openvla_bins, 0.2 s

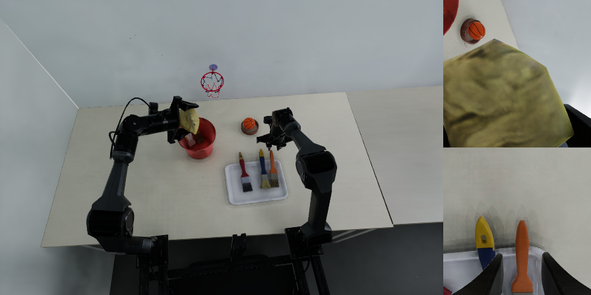R 230 -1 1111, 2 49 87, 100 -3 0, 32. L -105 -102 865, 71 -21 68, 23 -84 -49, 85. Camera 1071, -2 -47 -88

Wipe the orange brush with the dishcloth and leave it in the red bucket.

129 131 136 127 128 128 85 128 128 128 128 128 128 180
